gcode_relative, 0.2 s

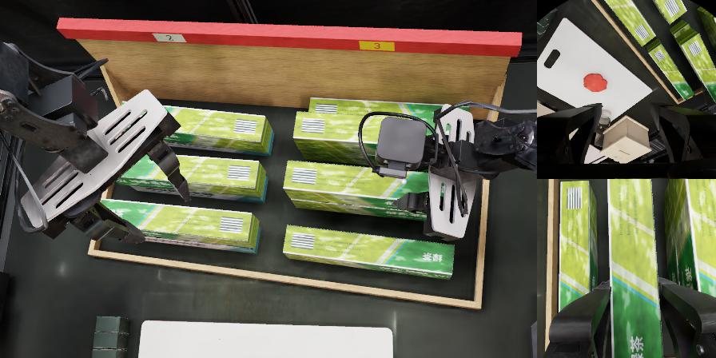R 201 -212 97, 3 60 -80, 99 -10 -3, 34. L 119 24 300, -18 -18 -97, 70 -71 0, 52. Camera -17 -214 850, 29 22 -93, 6 -98 -21

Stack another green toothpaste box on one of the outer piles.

T1 G91 G1 X-9.6 Y15.5 Z50.0 A-0.1 B0.0 C-3.5 S22.8
T2 G91 G1 X0.0 Y0.0 Z0.0 A0.0 B0.0 C0.0 S52.7
